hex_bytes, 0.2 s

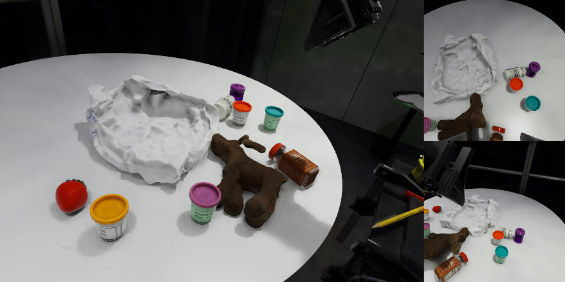R 198 91 463, -57 68 46, 64 2 77, 73. Camera 360, 8 56 82, 99 -14 0

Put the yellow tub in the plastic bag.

80B78D8128118577EC047
